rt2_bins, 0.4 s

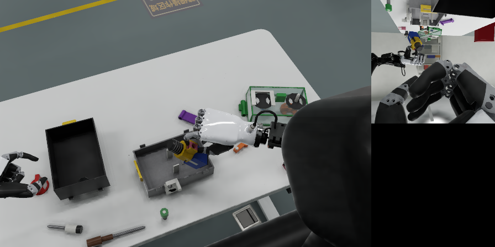R 400 -27 166, -2 76 -65, 44 59 68, 21, tips -67 116 185, -76 163 204, -73 119 151, -92 124 140, -112 129 130. L 438 321 243, 14 -95 -28, 99 15 -1, 49, tips 48 106 185, 51 189 195, 53 126 143, 74 131 135, 94 134 126. Camera -26 173 968, 51 -22 -83, -39 -92 0

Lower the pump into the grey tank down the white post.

0 142 138 110 75 138 145 255 128 128 128 128 128 128 128 128 128 128 128 128 128 128 128 128 128 128 128 128 128 103 128 128 128 128 128 128 128 128 128 128 128 128 128 128 128
